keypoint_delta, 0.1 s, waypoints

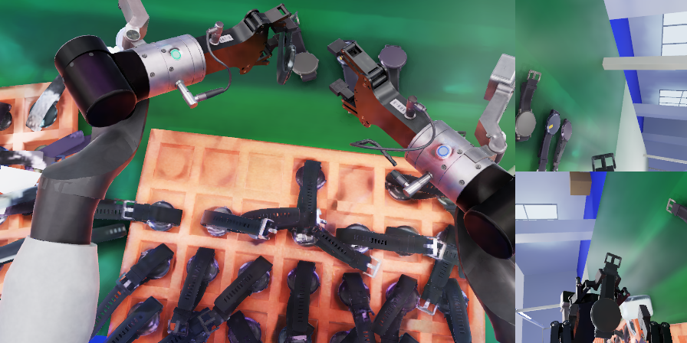R 106 558 344, -58 24 78, 15 97 -19, 63. L 34 585 417, 79 35 51, 29 -94 20, 20. Camera 769, 0 93 36, 100 0 0

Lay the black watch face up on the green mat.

R500488476523475514484483505 L521499519508475488528440495
